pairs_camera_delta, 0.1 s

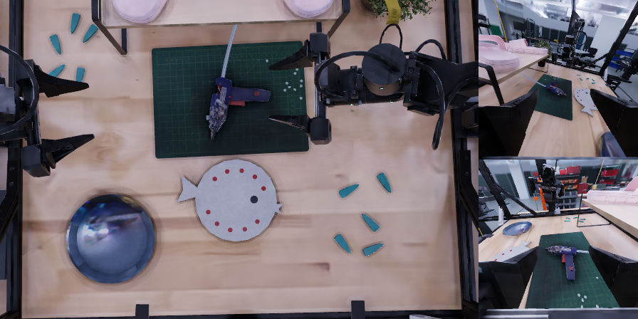R 62 -112 726, -95 3 33, 2 -99 12, 80. L -242 -74 671, 97 -15 19, 20 94 -27, 80. Camera 844, 0 -6 -100

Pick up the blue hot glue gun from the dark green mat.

R: position x=-16 y=-8 z=+37 rotation rx=+1.6 ry=+3.6 rz=+1.3 | L: position x=+0 y=+0 z=+0
